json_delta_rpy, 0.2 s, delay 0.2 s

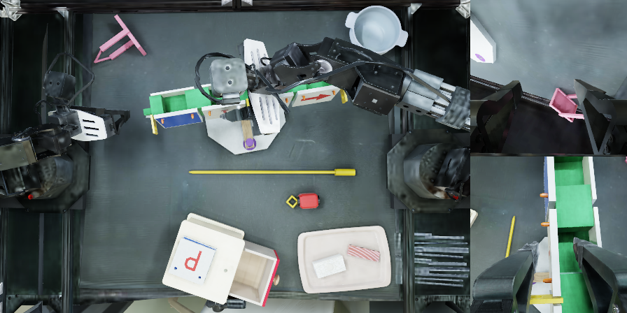R 121 21 259, -14 69 -71, 99 16 -3, 32. L 135 280 102, 46 -41 -78, 16 91 -38, 62. Camera 4 -9 862, 4 1 -100, 0 -100 -1

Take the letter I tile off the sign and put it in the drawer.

{"right": {"position": {"x": -0.6, "y": 0.1, "z": 0.0}, "grip": 0.00}}
